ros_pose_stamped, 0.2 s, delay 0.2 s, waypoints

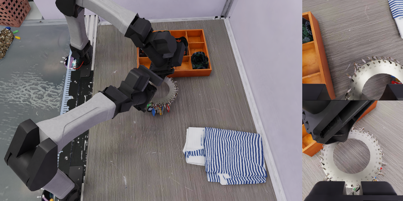R 292 1 96, 45 46 -76, 70 -71 -1, 1. L 369 123 93, 48 -18 -86, -32 -95 2, 28. Camera 291 -361 832, 3 45 -89, 100 -7 0
right_pose: {position: {x: 0.2921, y: 0.0005, z: 0.0959}, orientation: {x: -0.869, y: -0.357, z: -0.316, w: 0.133}}
right_gripper: {position: 0.0011}
left_pose: {position: {x: 0.3686, y: 0.1233, z: 0.0928}, orientation: {x: 0.952, y: -0.154, z: 0.261, w: 0.051}}
left_gripper: {position: 0.0276}

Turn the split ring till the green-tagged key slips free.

right_pose: {position: {x: 0.2922, y: 0.0025, z: 0.0999}, orientation: {x: -0.797, y: -0.325, z: -0.471, w: 0.192}}
right_gripper: {position: 0.0000}
left_pose: {position: {x: 0.3706, y: 0.1238, z: 0.0960}, orientation: {x: 0.950, y: -0.155, z: 0.268, w: 0.046}}
left_gripper: {position: 0.0000}
